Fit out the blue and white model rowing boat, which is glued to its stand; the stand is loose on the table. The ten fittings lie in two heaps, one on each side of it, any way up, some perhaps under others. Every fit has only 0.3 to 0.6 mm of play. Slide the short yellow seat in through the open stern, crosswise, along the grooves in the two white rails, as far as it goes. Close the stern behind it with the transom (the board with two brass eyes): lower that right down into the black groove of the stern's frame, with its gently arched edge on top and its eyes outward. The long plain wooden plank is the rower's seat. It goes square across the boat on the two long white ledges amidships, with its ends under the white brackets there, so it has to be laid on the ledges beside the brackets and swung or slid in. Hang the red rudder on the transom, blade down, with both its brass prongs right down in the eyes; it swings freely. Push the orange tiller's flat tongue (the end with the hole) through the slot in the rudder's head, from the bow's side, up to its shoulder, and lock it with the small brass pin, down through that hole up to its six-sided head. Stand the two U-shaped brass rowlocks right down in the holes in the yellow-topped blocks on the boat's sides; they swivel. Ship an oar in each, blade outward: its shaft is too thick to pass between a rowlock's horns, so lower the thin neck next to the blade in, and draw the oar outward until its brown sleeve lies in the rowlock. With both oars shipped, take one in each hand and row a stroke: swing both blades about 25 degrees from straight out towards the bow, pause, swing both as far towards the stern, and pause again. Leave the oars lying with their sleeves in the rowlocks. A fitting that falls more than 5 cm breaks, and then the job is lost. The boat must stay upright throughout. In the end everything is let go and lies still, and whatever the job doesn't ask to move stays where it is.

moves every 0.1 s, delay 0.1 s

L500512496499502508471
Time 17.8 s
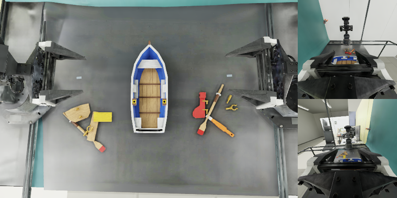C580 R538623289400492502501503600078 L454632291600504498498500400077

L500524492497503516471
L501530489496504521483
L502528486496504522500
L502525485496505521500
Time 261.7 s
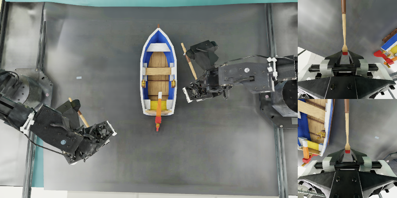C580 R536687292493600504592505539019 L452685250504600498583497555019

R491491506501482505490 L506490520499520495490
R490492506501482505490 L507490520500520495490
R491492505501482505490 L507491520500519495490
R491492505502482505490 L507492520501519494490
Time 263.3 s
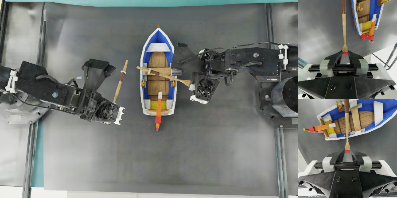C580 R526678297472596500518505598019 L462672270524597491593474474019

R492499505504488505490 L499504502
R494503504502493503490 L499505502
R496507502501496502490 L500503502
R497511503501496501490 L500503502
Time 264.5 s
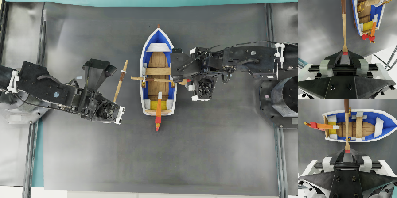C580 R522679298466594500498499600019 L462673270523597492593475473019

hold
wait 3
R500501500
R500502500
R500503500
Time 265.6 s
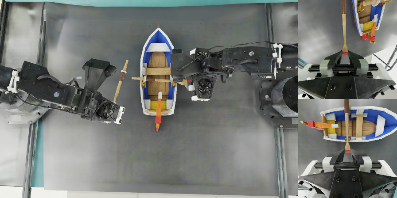C580 R523682299466594500499500600019 L462673270523597492593475473019

R500504500
R500503499
R500505498
R499504498
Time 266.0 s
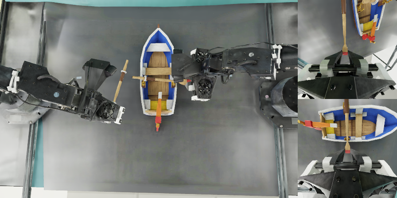C580 R523683299465594501500499600019 L462673270523597492593475473019

R499505498
R500505499
R500505499
R500505499
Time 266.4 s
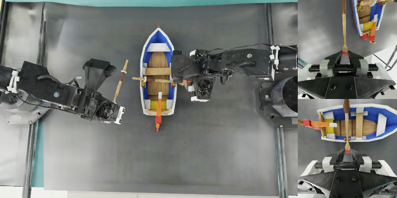C580 R523685299465594501500499600019 L462673270523597492593475473019

R500504499
R500504499
R500503499
hold
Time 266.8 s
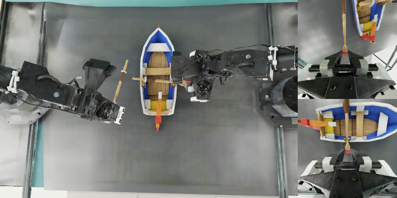C580 R523686299466594501500499600019 L462673270523597492593475473019

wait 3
R502500499
R503500500
R505502499
R507502500
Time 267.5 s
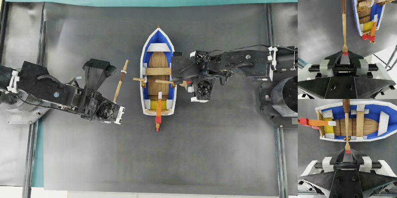C580 R523687299465594501500499600019 L462673270523597492593475473019

R507501500
R508502500
R509502500500500499490
R507501500
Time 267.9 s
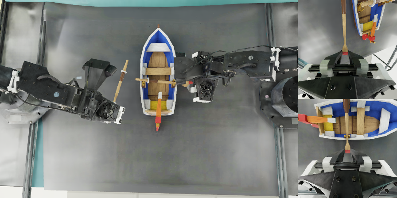C580 R525687299465594501500499600019 L462673270523597492593475473019

R508502500
R509502500
R508503500
R508503500
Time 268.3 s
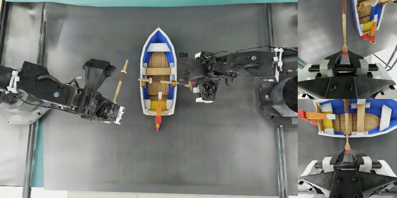C580 R527688299465594501500499600019 L462673270523597492593475473019

R510503500
R509503500
R509504500
R509503500
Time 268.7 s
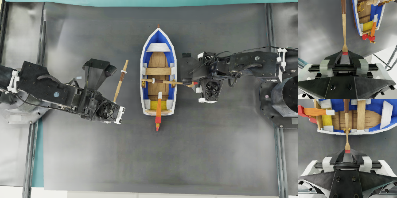C580 R529689299465594501500499600019 L462673270523597492593475473019

R508503500
R509503500
R509504500
R508503500
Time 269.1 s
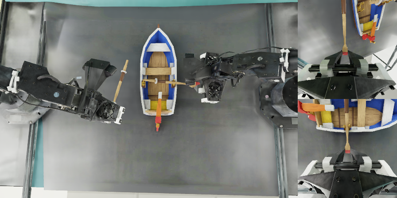C580 R531689299465594501500499600019 L462673270523597492593475473019

R508503500
R509503500
R508503500
R508503500
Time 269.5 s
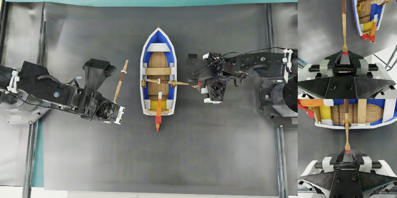C580 R534690299466594501500499600019 L462673270523597492593475473019

R509503500
R508503500
R508503500
R508503500
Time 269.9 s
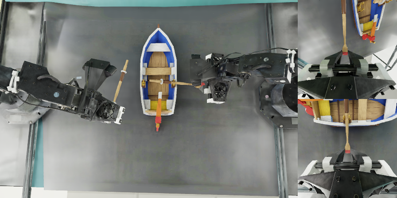C580 R536691299466594501500499600019 L462673270523597492593475473019

R507503500
R508503500
R509503500
R508503501
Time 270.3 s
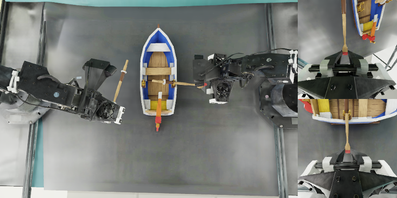C580 R538692298466594501500499600019 L462673270523597492593475473019

R508503500
R508503501
R508503500
R508503500
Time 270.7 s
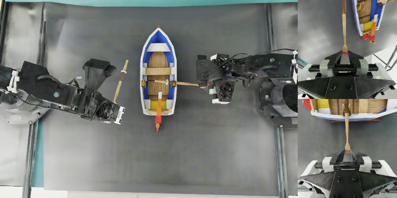C580 R540693299466594501500499600019 L462673270523597492593475473019

R508504500
R507503500
R506502500
R505502500
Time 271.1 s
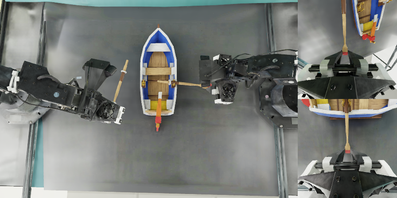C580 R542693298466594501500499600019 L462673270523597492593475473019

R504502501
R503501501
R502501500
hold
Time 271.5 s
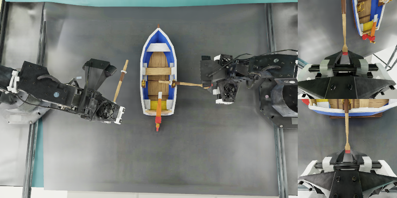C580 R543694298466594501500499600019 L462673270523597492593475473019

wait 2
R501500497500503500490 L503500506502507499490
R500500494500506500490 L506501512505515497490
R500500488500510500490 L509501517506518497490
R499500484500513500490 L510502518506519497490
R498500483501515500490 L510502518507519497490
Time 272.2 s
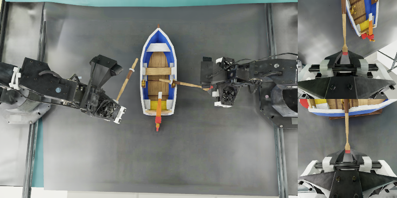C580 R543694296466594504510500599019 L464673274524597493585475455019

R497500483501515500490 L511501517506519496490
R497500487501512499490 L511500517507519496490
R496500490501509499490 L512500517507519496490
R496499495501505500490 L512500516507519496490
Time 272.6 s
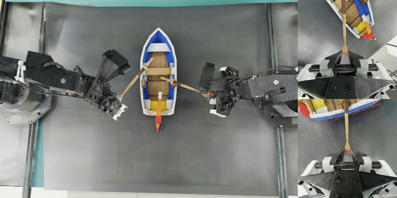C580 R543694290467594510528499596019 L466674280526596494570477432019

R497499498 L513499517507519496490
R497499500 L514498517507519496490
R497499500 L514497517507519496490
R497499500 L514497516507519496490
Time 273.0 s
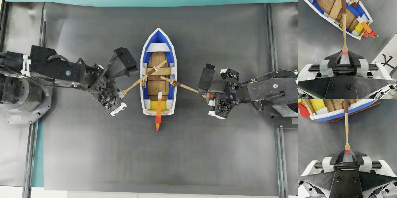C580 R543694290468594512530498595019 L468675286527596496549482415019

R497499500 L514498517508518496490
R498499499 L515498516508518496490
R498499500 L515498517508519496490
R498499500 L514499517508519496490
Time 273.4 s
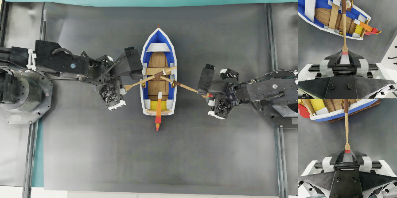C580 R542694290468594512531498595019 L471676292529596498526490404019

R498499500 L514499516507516496490
L512498511505511497490
L510500507503507497490
L508502504502504497490
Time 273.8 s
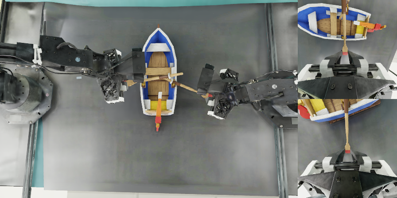C580 R542694290468594512531498595019 L474678296530595499506497400019

L508503503501504498490
L506504504501503498490
L505506504502503499490
L505506503501503499490
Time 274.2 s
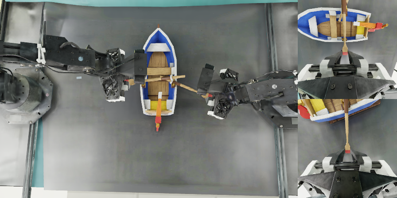C580 R542694290468594512531498595019 L475679298532595500501499400019

L503504502
L502502501
hold
hold
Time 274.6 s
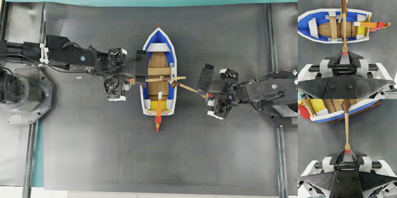C580 R542694290468594512531498595019 L476680298532595500498500400019

hold
L501501500
hold
L501503501
L501504500
L500504500500500499490
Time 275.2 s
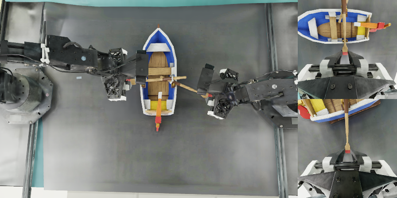C580 R542694290468594512531498595019 L476681298532595500498500400019

L500504500
L501504500
L501504500
L500504500
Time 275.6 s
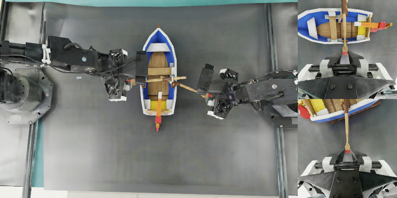C580 R542694290468594512531498595019 L477682299533594500498500400019

L500504500
L500504500
L500505500
L500505500
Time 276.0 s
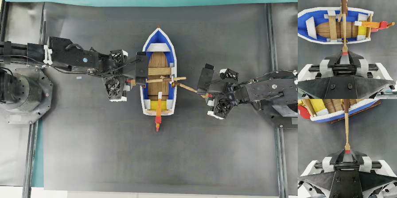C580 R542694290468594512531498595019 L477684298533594500498500400019

L500505500
L500505500
L500504500
L500503500
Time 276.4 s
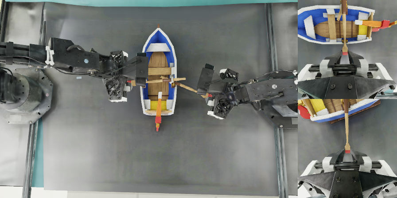C580 R542694290468594512531498595019 L476686298533594499498500400019

L500503500
hold
hold
hold
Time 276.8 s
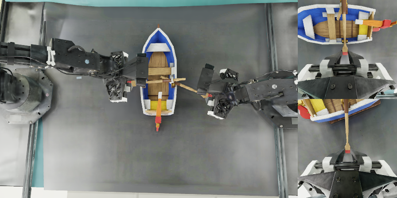C580 R542694290468594512531498595019 L476686298533594499498500400019

hold
L499501500
L497501500
L496501500
L494501500
L495500500
L494499500
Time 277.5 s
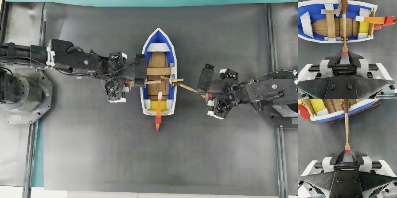C580 R542694290468594512531498595019 L475688298533595499499500400019

L493499500
L493499499
L493499499
L493500499
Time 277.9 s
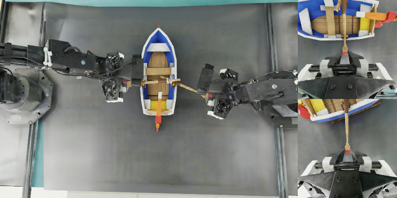C580 R542694290468594512531498595019 L473689299533595499499500400019

L494499500
L493500499
L493500500
L493500499
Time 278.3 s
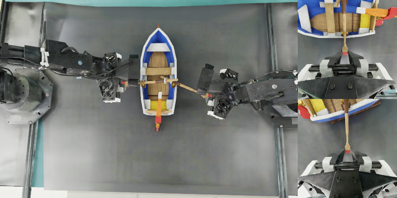C580 R542694290468594512531498595019 L471689299533594499499500400019

L493500499
L493500499
L494500499
L494500499
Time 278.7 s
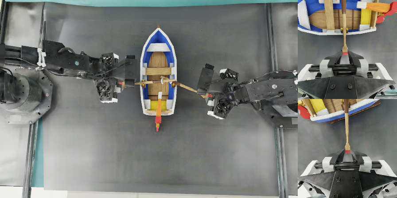C580 R542694290468594512531498595019 L468690299533594499499500400019

L493500499
L493500499
L493501499
L493501500
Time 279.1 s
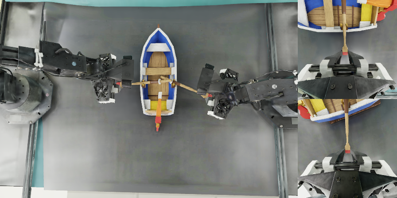C580 R542694290468594512531498595019 L466691298533594499499500400019

L494500500
L493500500
L492500499
L494500499
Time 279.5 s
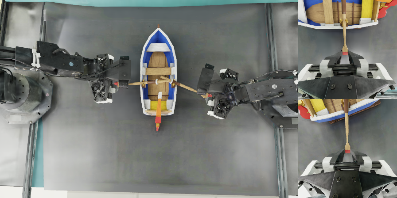C580 R542694290468594512531498595019 L464691298533594499499500400019

L494500499
L493501500
L494500500
L494500500
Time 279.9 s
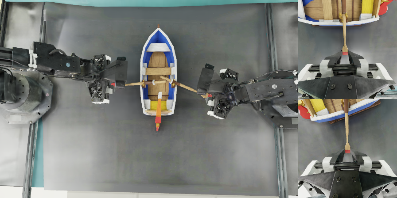C580 R542694290468594512531498595019 L461692298533594499498500400019

L493500500
L495500500
L494500500
L493501499
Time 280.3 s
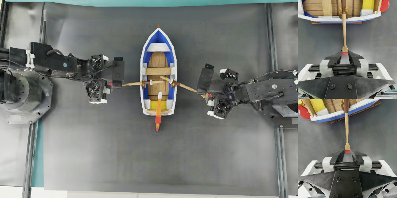C580 R542694290468594512531498595019 L459693298533594499499500400019

L494501499
L494501499
L493501499
L494501500
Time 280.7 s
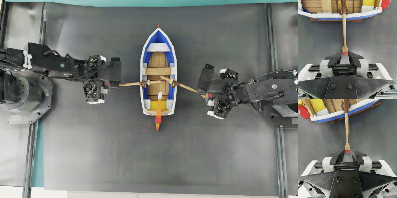C580 R542694290468594512531498595019 L457694298533594499499500400019

L495500499
L497500499
L498499500
hold
